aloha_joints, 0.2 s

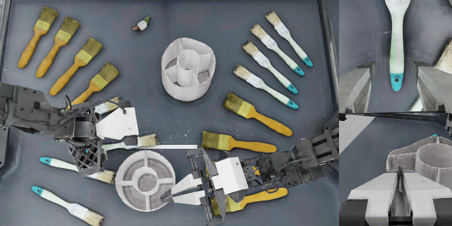R joints 13 23 47 0 -64 -1, -119 1 112, -25 96 -13, 97 26 0, 0. L joints 0 4 42 4 39 -13, 4 164 37, 1 -9 -100, -98 -19 0, 40. Camera -148 -4 822, 28 0 -96, -1 -100 0
[0.000, 0.072, 0.731, 0.061, 0.681, -0.223, 0.64, 0.220, 0.398, 0.827, -0.002, -1.114, -0.013, 0.00]

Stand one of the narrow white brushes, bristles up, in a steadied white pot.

[-0.020, 0.068, 0.759, 0.080, 0.632, -0.249, 0.65, 0.218, 0.429, 0.850, -0.004, -1.087, -0.009, 0.00]
